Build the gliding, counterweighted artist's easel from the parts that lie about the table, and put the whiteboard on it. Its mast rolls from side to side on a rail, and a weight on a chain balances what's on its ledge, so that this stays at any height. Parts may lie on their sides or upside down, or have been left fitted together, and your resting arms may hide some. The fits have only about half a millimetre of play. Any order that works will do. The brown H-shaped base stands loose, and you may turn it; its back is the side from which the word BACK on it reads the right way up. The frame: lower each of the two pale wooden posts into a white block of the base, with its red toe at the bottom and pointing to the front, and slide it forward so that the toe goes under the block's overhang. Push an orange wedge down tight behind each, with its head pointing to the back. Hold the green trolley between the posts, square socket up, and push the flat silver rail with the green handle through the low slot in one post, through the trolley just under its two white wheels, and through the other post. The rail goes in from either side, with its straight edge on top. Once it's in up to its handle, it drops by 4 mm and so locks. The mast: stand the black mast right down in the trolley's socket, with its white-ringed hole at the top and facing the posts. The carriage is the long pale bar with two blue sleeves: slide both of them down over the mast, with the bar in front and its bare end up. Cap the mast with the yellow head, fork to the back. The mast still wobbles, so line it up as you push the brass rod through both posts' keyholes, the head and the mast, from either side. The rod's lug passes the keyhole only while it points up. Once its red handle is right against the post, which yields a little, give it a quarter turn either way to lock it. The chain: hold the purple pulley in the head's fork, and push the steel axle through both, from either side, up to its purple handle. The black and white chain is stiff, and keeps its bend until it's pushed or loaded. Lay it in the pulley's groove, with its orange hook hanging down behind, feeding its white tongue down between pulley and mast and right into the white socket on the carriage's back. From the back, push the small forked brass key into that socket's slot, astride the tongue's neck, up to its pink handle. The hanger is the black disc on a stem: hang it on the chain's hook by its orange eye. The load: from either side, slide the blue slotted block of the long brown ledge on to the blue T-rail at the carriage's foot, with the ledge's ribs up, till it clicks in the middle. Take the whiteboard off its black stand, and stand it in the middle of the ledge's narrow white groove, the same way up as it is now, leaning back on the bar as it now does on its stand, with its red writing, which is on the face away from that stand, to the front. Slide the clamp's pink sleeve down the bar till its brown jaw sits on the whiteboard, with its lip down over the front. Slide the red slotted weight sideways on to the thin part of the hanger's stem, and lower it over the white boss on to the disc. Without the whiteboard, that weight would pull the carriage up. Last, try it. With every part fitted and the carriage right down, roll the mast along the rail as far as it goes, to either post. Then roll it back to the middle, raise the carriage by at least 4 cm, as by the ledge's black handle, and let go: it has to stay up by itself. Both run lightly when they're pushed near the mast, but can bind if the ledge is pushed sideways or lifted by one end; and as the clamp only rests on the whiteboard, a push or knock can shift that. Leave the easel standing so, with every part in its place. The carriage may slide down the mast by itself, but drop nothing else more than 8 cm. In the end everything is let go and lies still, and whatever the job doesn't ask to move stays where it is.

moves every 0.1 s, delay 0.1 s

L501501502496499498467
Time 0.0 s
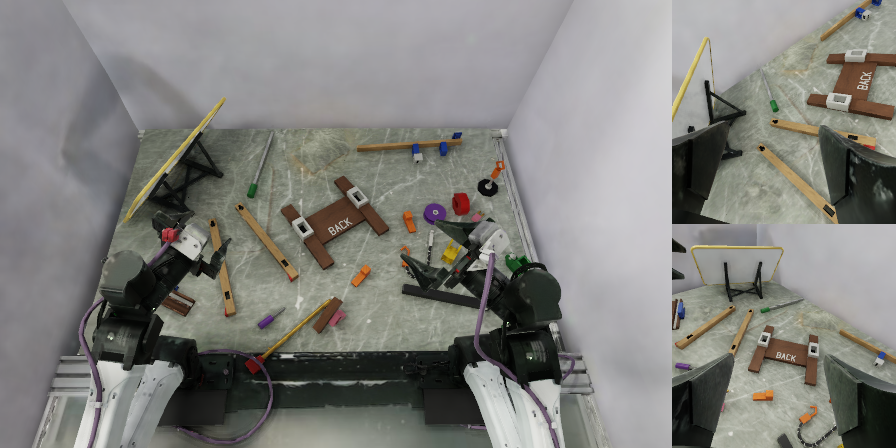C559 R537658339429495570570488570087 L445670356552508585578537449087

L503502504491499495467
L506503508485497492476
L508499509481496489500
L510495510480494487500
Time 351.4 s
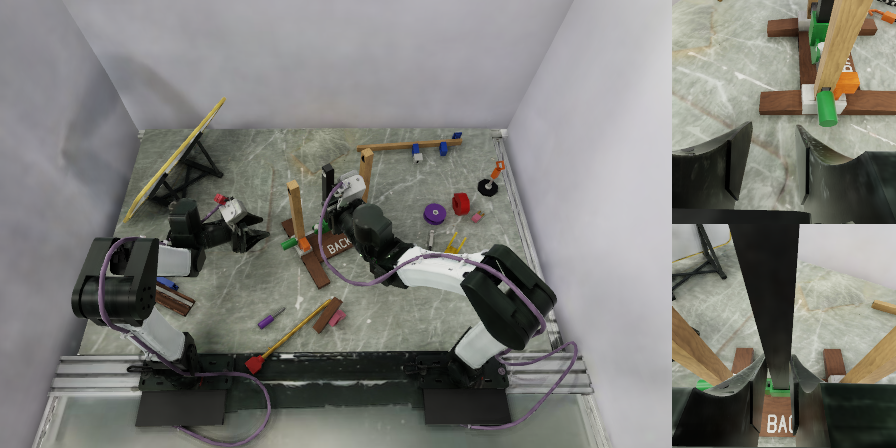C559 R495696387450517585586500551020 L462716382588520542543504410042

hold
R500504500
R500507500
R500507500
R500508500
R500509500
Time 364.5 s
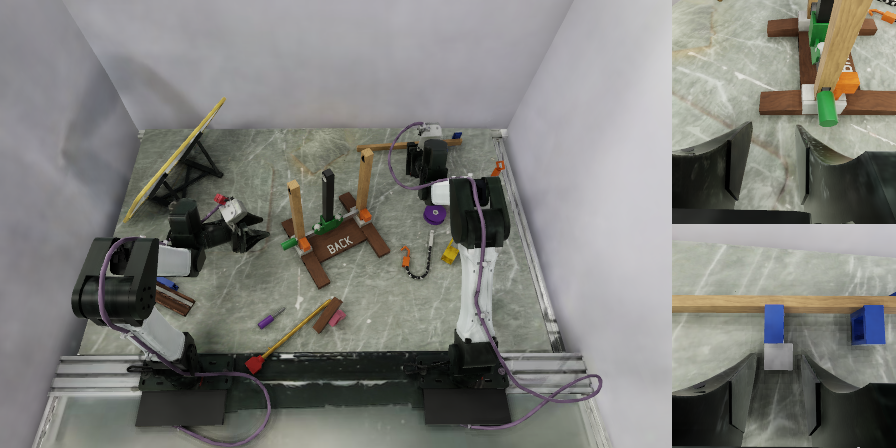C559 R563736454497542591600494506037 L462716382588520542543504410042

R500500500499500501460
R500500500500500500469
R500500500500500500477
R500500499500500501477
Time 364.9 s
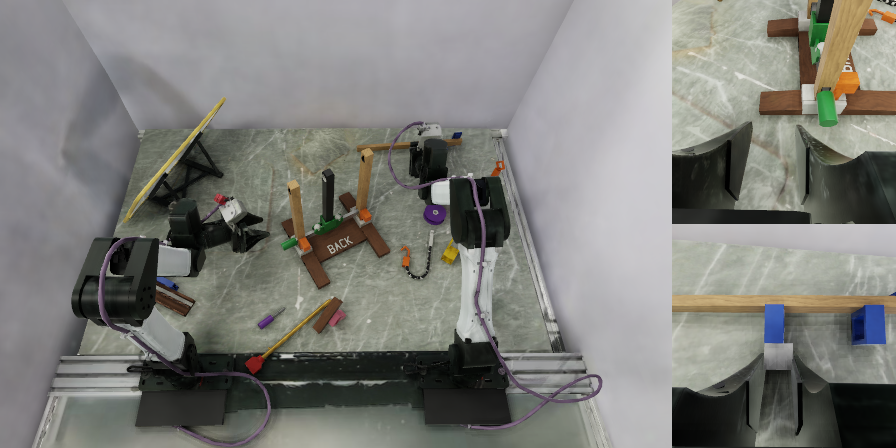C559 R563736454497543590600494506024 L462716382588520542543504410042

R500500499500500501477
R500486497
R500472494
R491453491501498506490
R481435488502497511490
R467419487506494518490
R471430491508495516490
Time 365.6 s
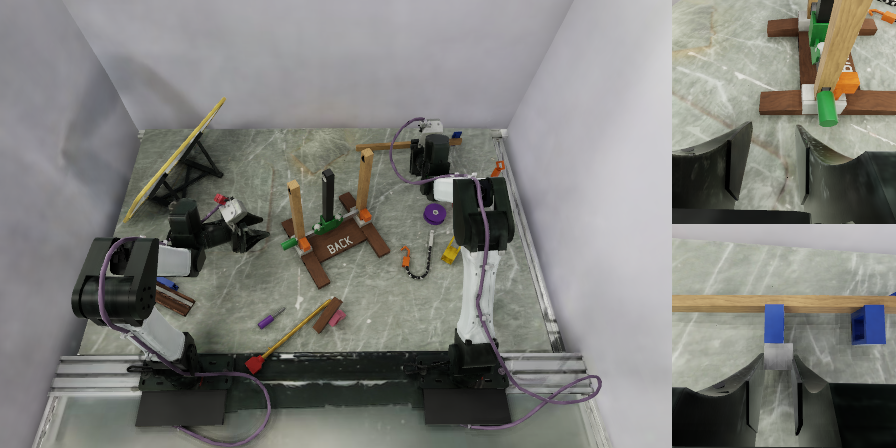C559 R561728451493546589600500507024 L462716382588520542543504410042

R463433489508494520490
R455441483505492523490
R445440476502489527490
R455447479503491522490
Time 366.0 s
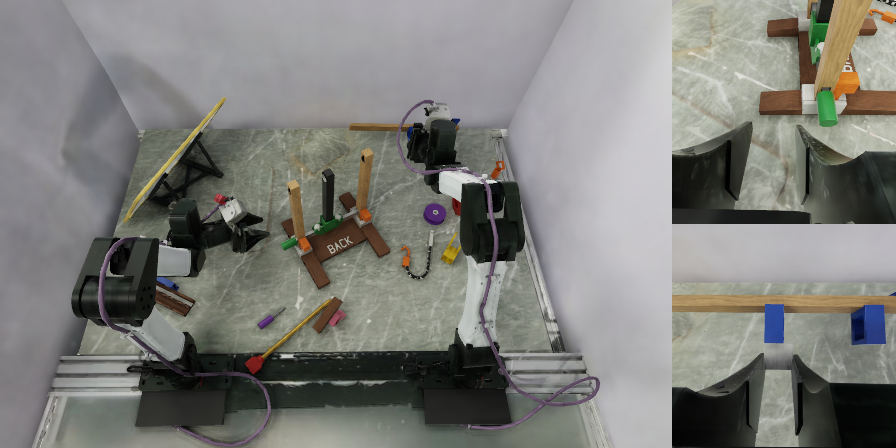C559 R553713449481541589598518512024 L462716382588520542543504410042

R455438477504491523490
R455435474504490525490
R451433467502489528490
R459445472502490522490
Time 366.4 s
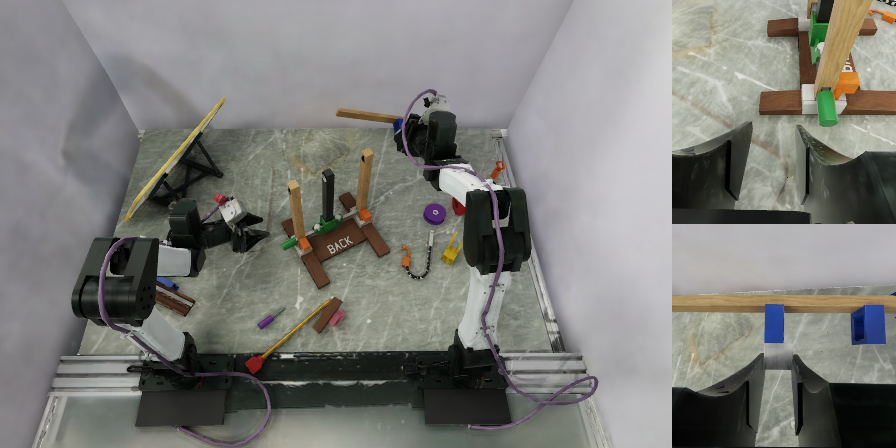C559 R543699444467535588591537520024 L462716382588520542543504410042

R457442469502489522490
R457442465500489524490
R453438458498487527490
R462447464499489521490
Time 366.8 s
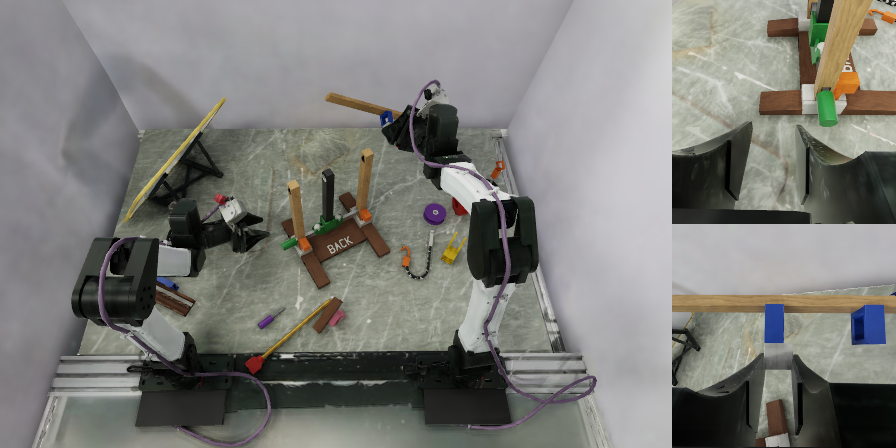C559 R533686436453529584580555526024 L462716382588520542543504410042

R462443460499488522490
R463445457497488523490
R459442450494486525490
R467452458496488520490
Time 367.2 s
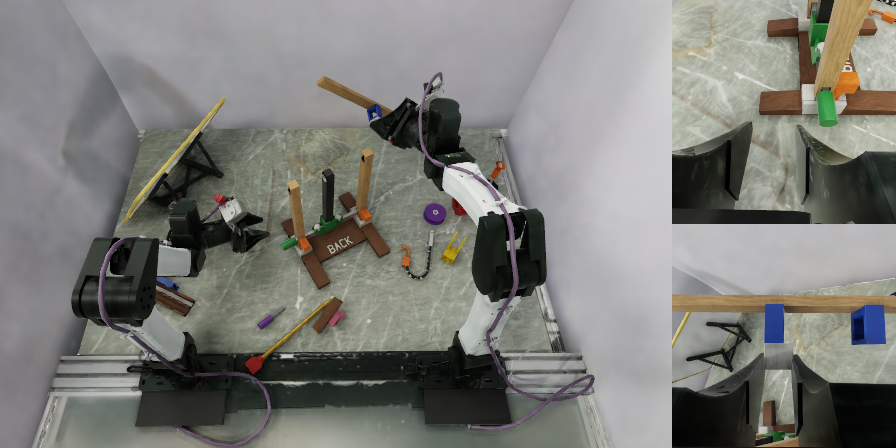C559 R524673428441522578565570530024 L462717382588520542543504410042

R466450456496487520490
R468451454493487521490
R465449448491485523490
R463443442490483525490
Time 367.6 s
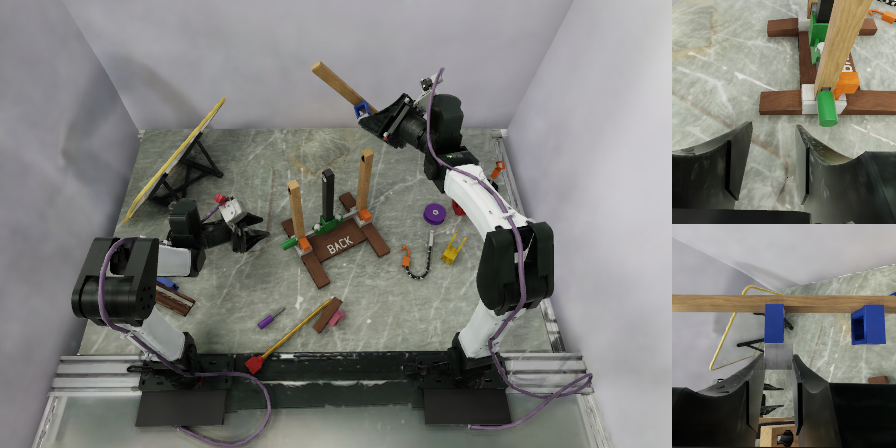C559 R516662418430516570548583529024 L462717382588520542543504410042

R472452453494487519490
R475453453492487519490
R475457454490486519490
R472455451487485521490
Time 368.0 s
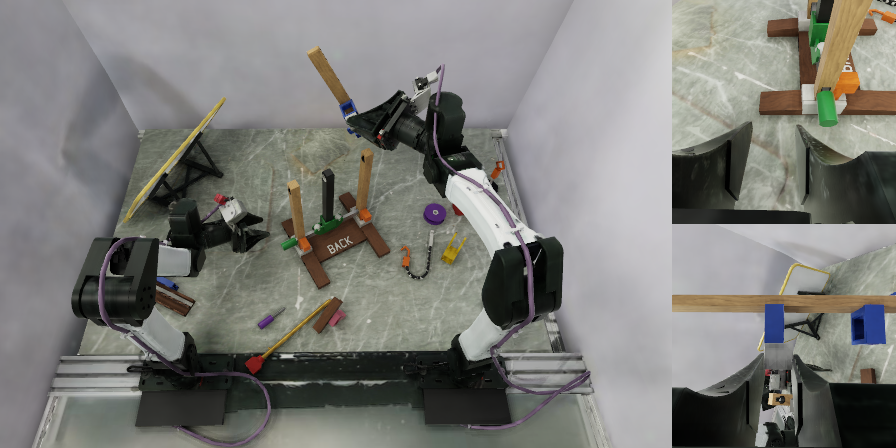C559 R508650406420508559527593524024 L462717382588520542543504410042

R470452449486483522490
R470449450485483522490
R475455455486485520490
R480461462488488518490
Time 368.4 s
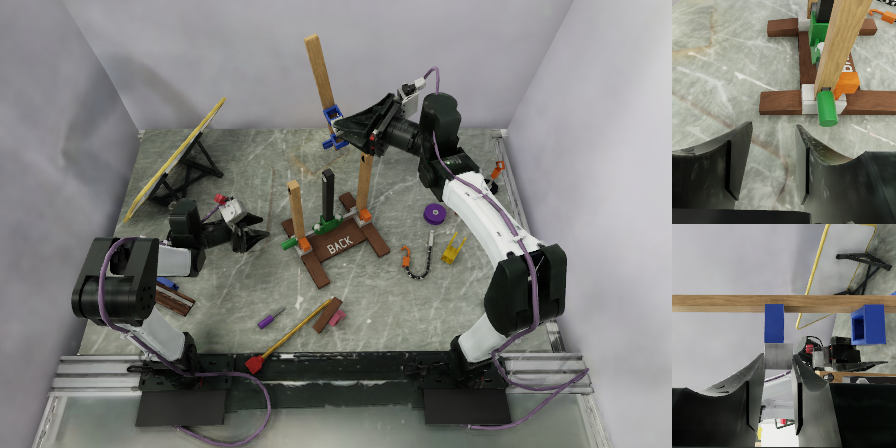C559 R500644396412504546508599507024 L462717382588520542543504410042

R486466468492491515490
R494473473498494511490
R499479476502496508490
R502486477504497506490
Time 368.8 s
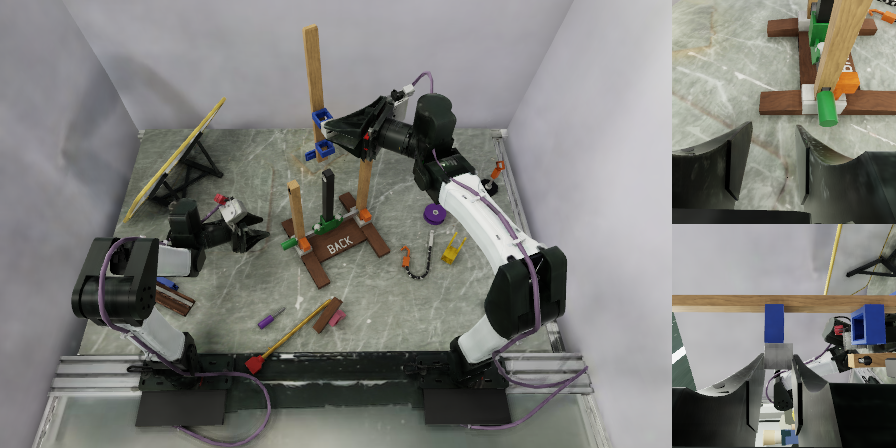C559 R498641392409501542501600499024 L462717382588520542543504410042

R502490479504498505490
R502491480505498504490
R502491481505498504490
R503489482506498504490
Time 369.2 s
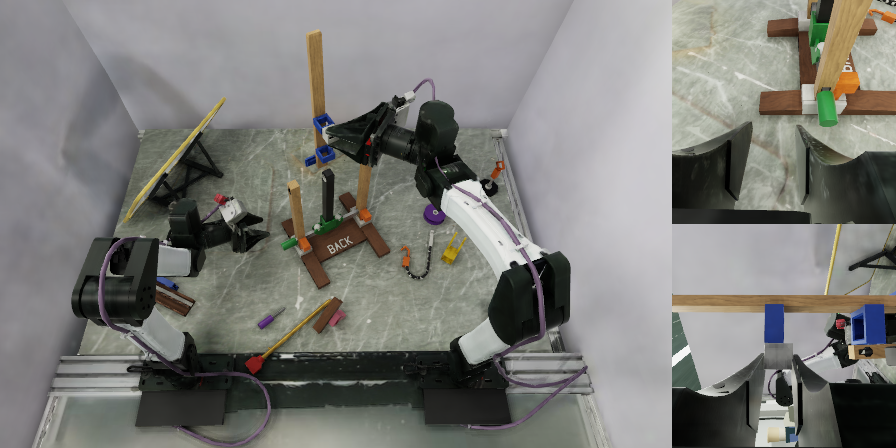C559 R499643390409501542500600498024 L462717382588520542543504410042

R502487484506499504490
R501486485506499504490
R500485486506499503490
R501485487506499503490
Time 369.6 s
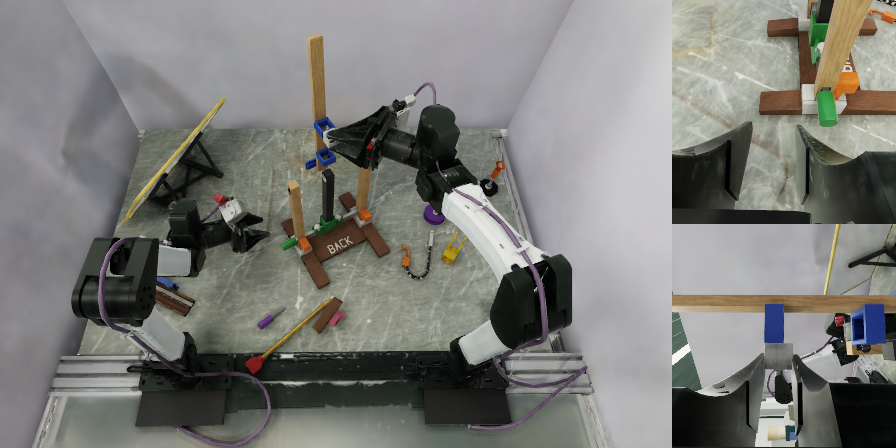C559 R499643389409500541499600498024 L462717382588520542543504410042

R501486488505499503490
R500486488505499503490
R500486488505499503490
R500486488505499503490
R500486488505499503490
R500486488505499503490
R500486488505499503490
R501486488505499503490
R501486488505499503490
R501487489505499503490
R500490491504499503490
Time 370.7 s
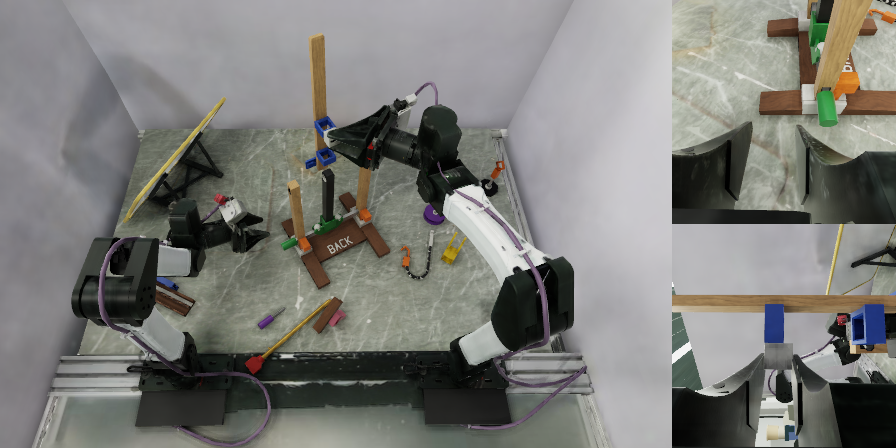C559 R500641388409498541498600500024 L462717382588520542543504410042

R500493493503499502490
R500494493503499502490
R500494493503499502490
R499494493503499502490
R499494493503499502490
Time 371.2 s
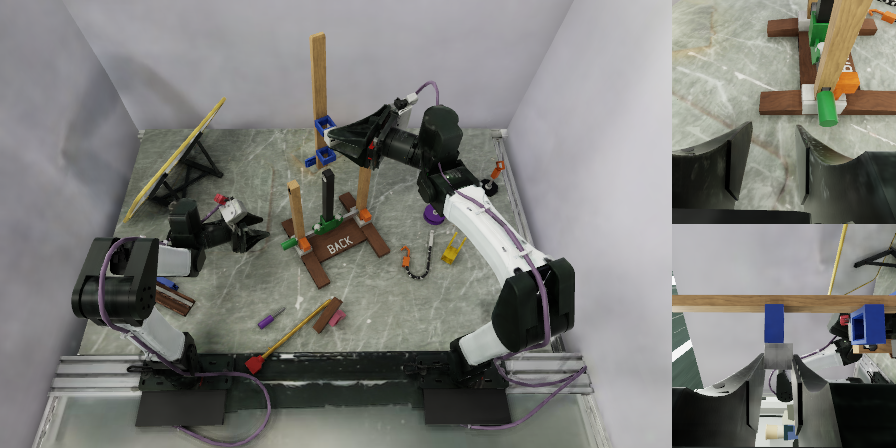C559 R500641387409498541498600501024 L462717382588520542543504410042

R500494493503499502490
R500495493
R500495493
R499495493
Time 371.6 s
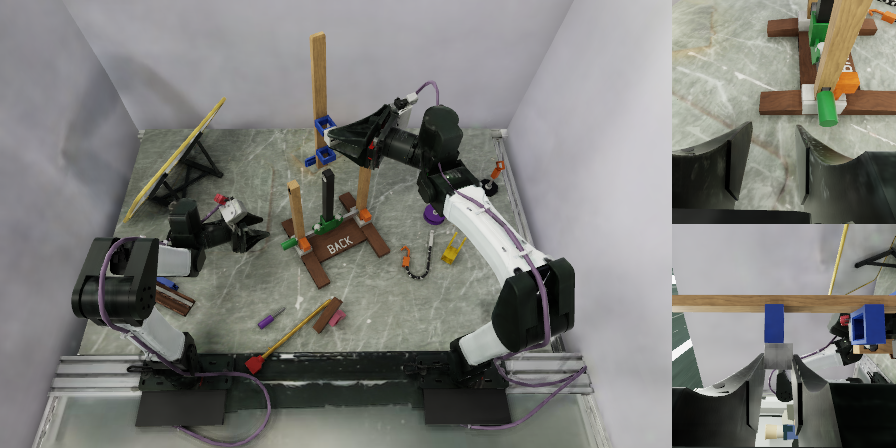C559 R500641387409498541498600501024 L462717382588520542543504410042

R500494493
R500494493
R500494493
R499494493
R500494493
R500494494
R500494494
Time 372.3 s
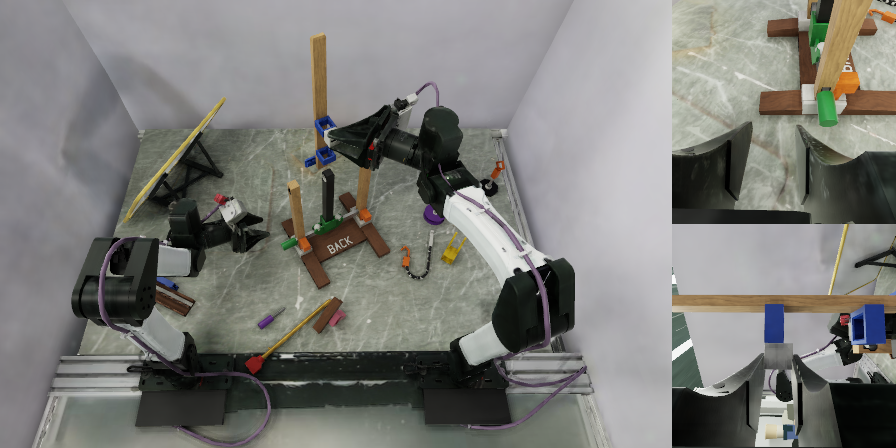C559 R500641387409497541497600501024 L462717382588520542543504410042

R500494494
R500495494
R500495494
R499495494
R499495495
R499495495
R500494495
R500495495
R499494495
R499495495
R500495495
R500495495
R500495495
R499495495
R499495495
R499495495
R499496495
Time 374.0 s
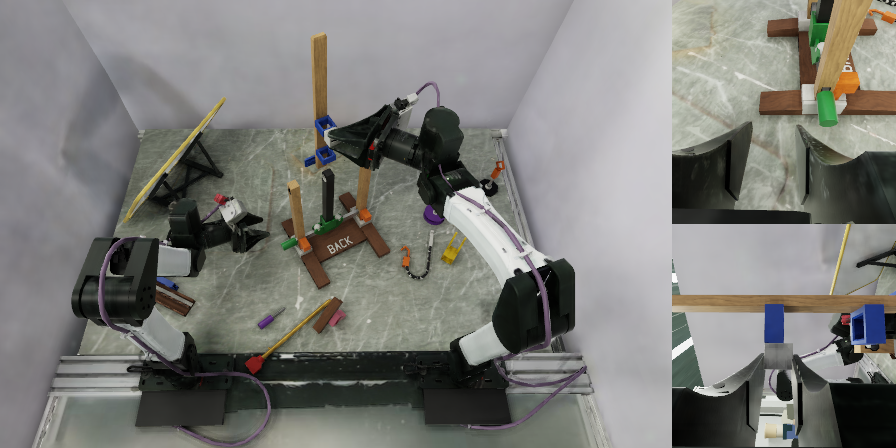C559 R500640387409496541497600502024 L462717382588520542543504410042

R499496496
R499497496
R499498497
R499498497
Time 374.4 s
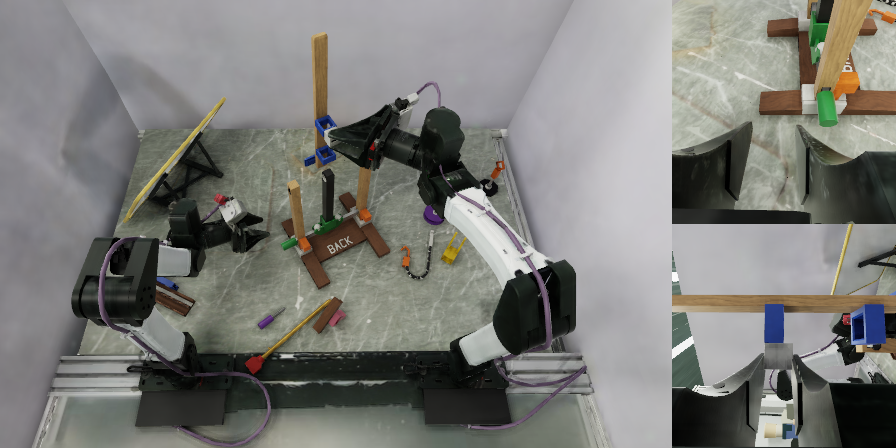C559 R500640386409496541497600503024 L462717382588520542543504410042

R499498497
R500501494
R501505491
R502507489
R501507489
R500503492
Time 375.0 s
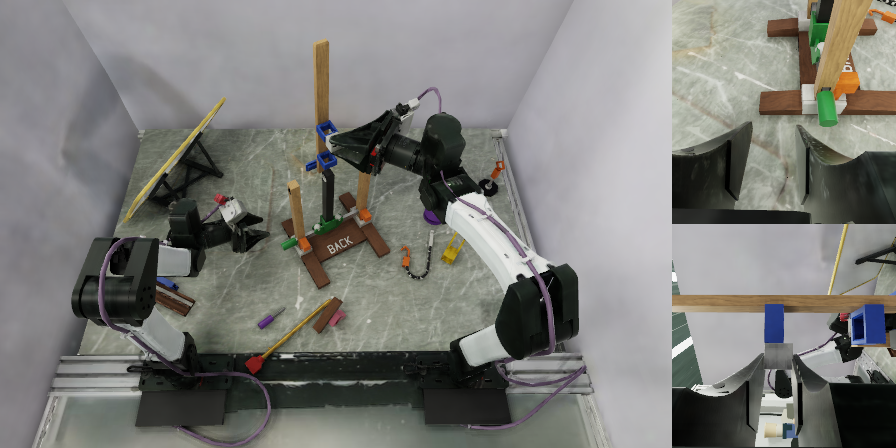C559 R501642384409496541497600502024 L462717382588520542543504410042

R500503493
R500504494501500500490
R500504495
R499504496
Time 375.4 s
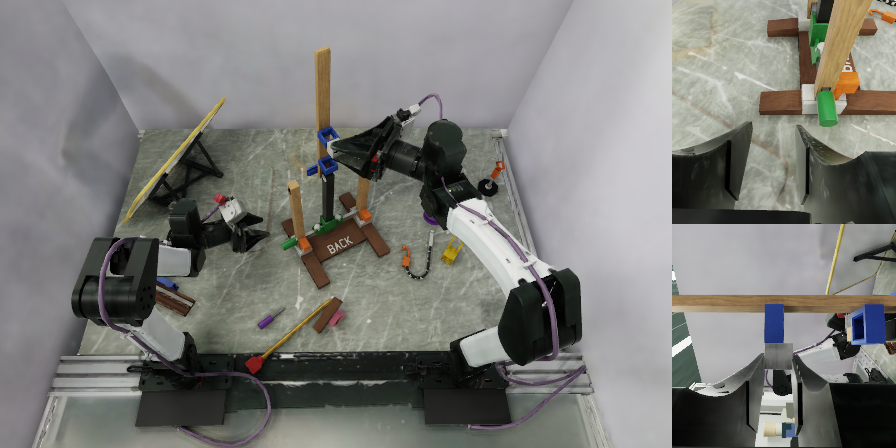C559 R501644382409496541497600502024 L462717382588520542543504410042

R499504498
R499505499
R499506499
R499503499
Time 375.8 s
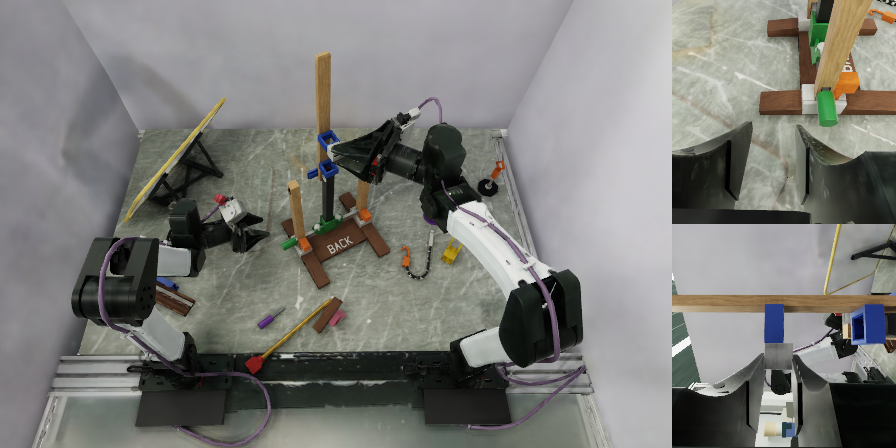C559 R501646382409496541497600502024 L462717382588520542543504410042

hold
hold
hold
hold
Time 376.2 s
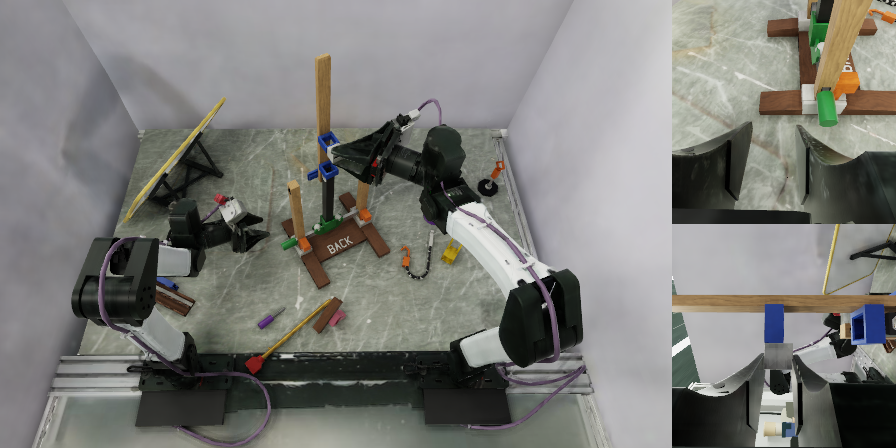C559 R501646382409496541497600502024 L462717382588520542543504410042

hold
hold
hold
hold
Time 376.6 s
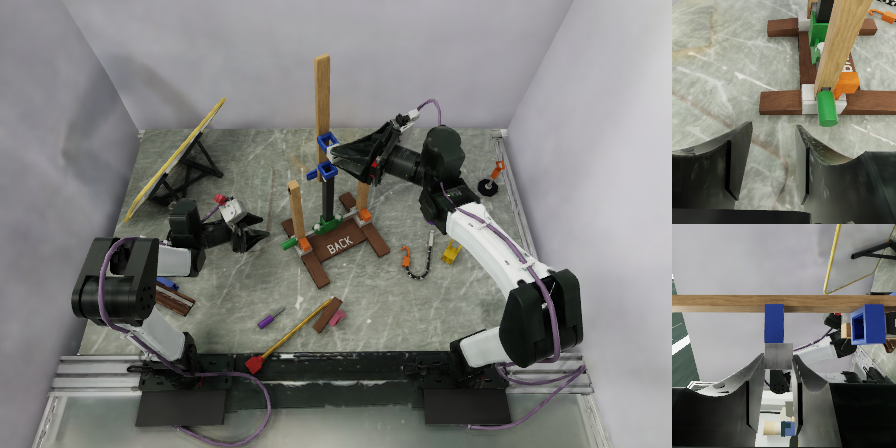C559 R501646381409496540497600503024 L462717382588520542543504410042

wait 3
R500502501
R501503502
R501505502
R501507502
R501508503
R501509503
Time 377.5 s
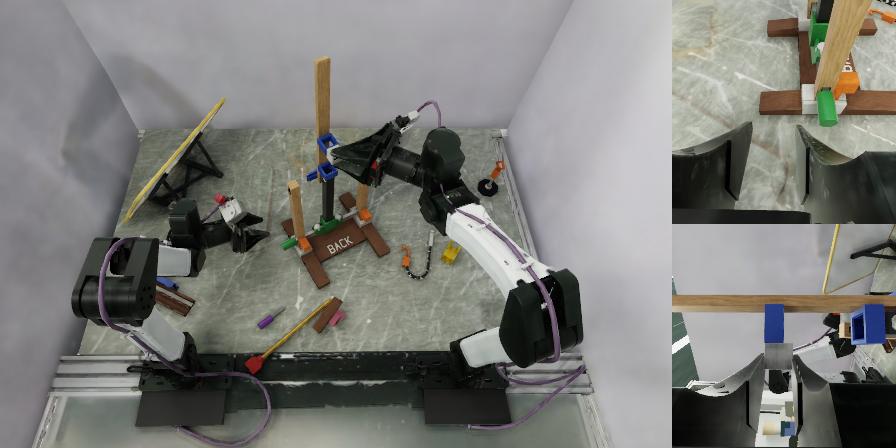C559 R501647381408496540497600503024 L462717382588520542543504410042

R501508503
R501510503
R501510504
R501511504
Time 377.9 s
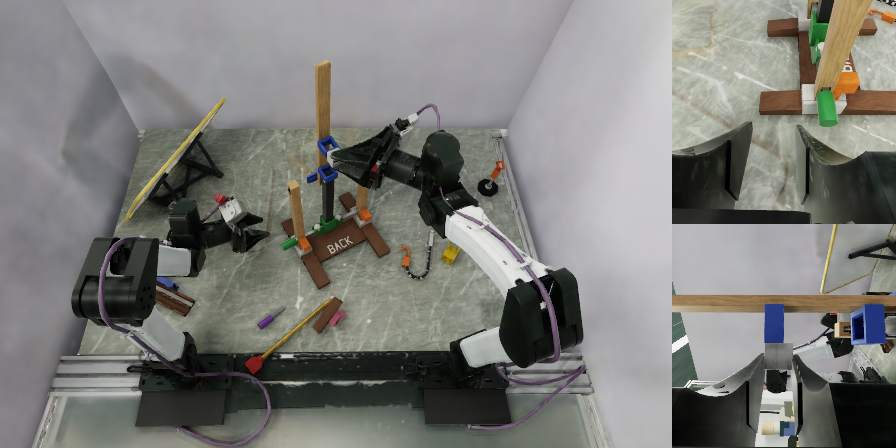C559 R501649381409495540496600503024 L462717382588520542543504410042

R500508504
R500507504
R500505505
R500505504
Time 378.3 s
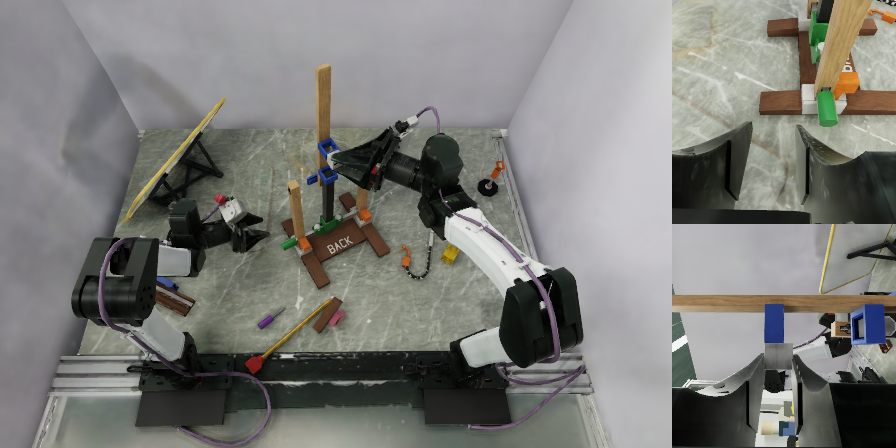C559 R501650381409495540496600504024 L462717382588520542543504410042

R500506504
R500506504
R500506504
R500506505
R500506505
R500506504
R500506504
R500506505
R500506505
R500506505
R500506504
R500506505
R500506504
R500506504
R500505504
R500505504
R500506504
R500505504
R500506504
R500505504
R500505504
R500508506
R500511508498501498490
R500515509497501498490
R500518509497501498490
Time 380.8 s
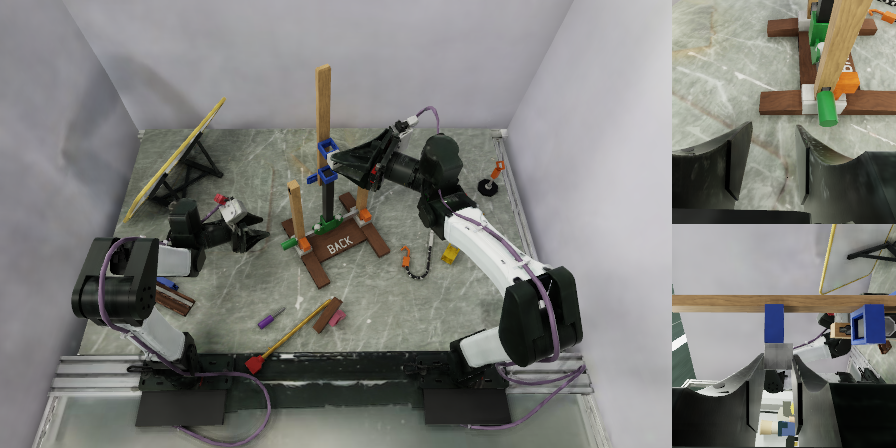C559 R501650381409495540497600504024 L462717382588520542543504410042

R500520507497501498490
R500522505
R500521505
R500521505
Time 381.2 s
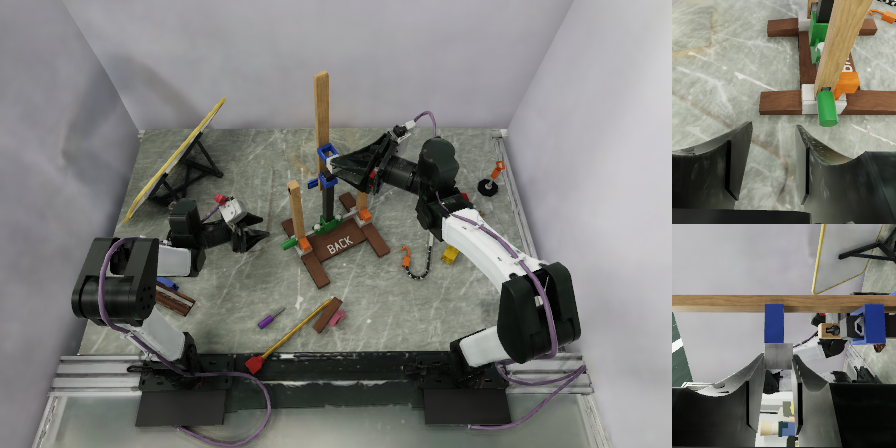C559 R501656382408497540498600502024 L462717382588520542543504410042

R500520506
R501519505
R501513505
R501512504
